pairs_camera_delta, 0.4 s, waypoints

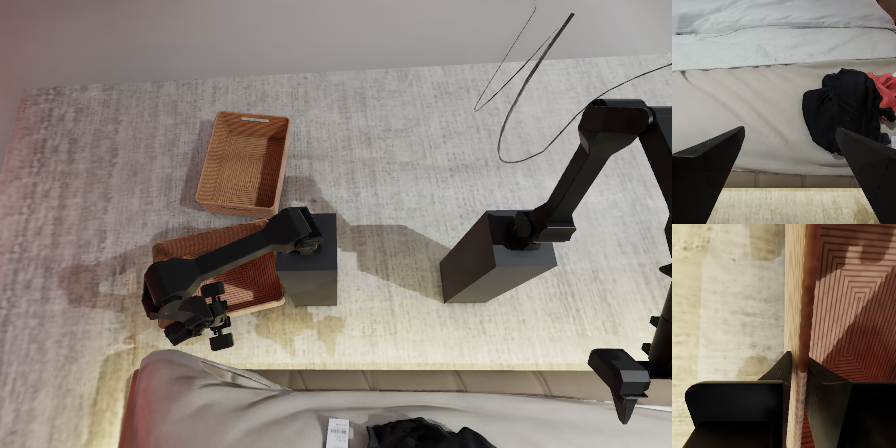R -337 275 1193, -3 22 98, -24 -95 20, 3. L 430 255 531, -2 95 32, -100 -2 -1, 86. Camera 1341, 0 -36 -93

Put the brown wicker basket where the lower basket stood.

R: position x=+7 y=+7 z=+27 rotation rx=-0.3 ry=+0.0 rz=-0.1 grip=-3 | L: position x=+0 y=+0 z=+0 rotation rx=+0.0 ry=+0.0 rz=+0.0
